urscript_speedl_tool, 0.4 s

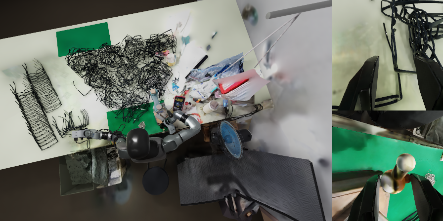R -30 1062 39, -41 85 -32, -75 -52 -42, 31. L -683 1046 -16, -87 49 -3, -5 -5 100, 35. Camera 1133, 0 99 16, 100 0 0

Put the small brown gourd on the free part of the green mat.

speedl(in_tool([0.029, 0.069, 0.106, -0.04, 0.25, -0.34]), a=5) # right
rq_move(255) # right
speedl(in_tool([0.000, 0.000, 0.000, 0.00, 0.00, 0.00]), a=5) # left
rq_move(145) # left
